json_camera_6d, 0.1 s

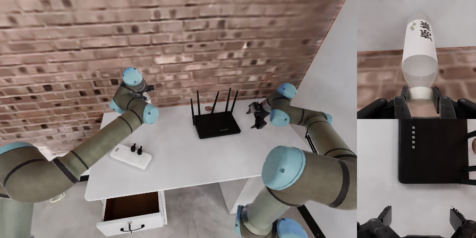R 428 10 1062, -20 44 88, -15 -90 41, 88. L -204 -161 1029, -5 4 100, -100 5 -5, 40. Camera 817, 0 -73 -69
{"right": {"position": [0.428, 0.010, 1.062], "rotation": [-0.968, 0.054, -0.245, -0.154, -0.898, 0.412], "gripper": 0.088}, "left": {"position": [-0.204, -0.161, 1.029], "rotation": [0.055, 0.998, -0.035, -0.997, 0.053, -0.049], "gripper": 0.040}}

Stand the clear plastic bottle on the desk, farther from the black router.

{"right": {"position": [0.428, 0.010, 1.062], "rotation": [-0.968, 0.054, -0.246, -0.155, -0.898, 0.411], "gripper": 0.087}, "left": {"position": [-0.204, -0.160, 1.030], "rotation": [0.055, 0.998, -0.035, -0.997, 0.053, -0.049], "gripper": 0.000}}
